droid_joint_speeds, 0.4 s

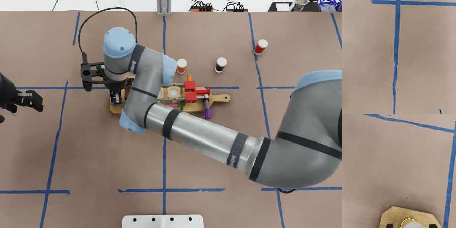R joints 31 -13 36 -59 116 -30, 526 182 67, -2 25 -97, 98 20 3, 49. L joints -51 -97 -116 -92 -123 128, 437 417 170, 0 -1 -100, -2 100 -1, 72. Camera 173 -11 813, 35 -2 -94, -2 -100 2

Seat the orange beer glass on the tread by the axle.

[0.05, -0.05, 0.39, -0.37, 0.03, 0.17, 0.43, 0.00, 0.00, 0.00, 0.00, 0.00, 0.00, 0.18]
